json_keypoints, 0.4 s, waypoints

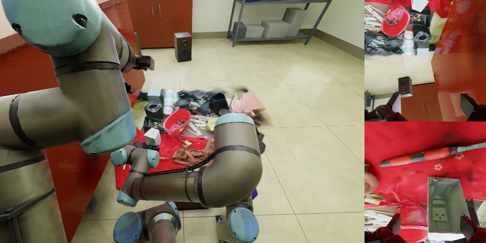R 433 198 132, 67 -23 -71, 32 95 0, 88. L 348 152 689, 82 11 -56, -3 99 15, 88. Camera -80 -2 889, 68 0 -73, -2 -100 -2
{"right": {"points": [352.8, 225.2, 217.1, 415.6, 146.8, 132.2, 450.5, 248.6, 132.2]}, "left": {"points": [249.3, 138.4, 755.8, 346.0, 205.1, 696.7, 349.8, 98.8, 680.7]}}

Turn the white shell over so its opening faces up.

{"right": {"points": [375.3, 214.8, 181.6, 446.4, 157.7, 97.0, 466.1, 219.6, 96.8]}, "left": {"points": [249.5, 138.4, 755.6, 346.2, 205.2, 696.5, 350.0, 98.9, 680.5]}}
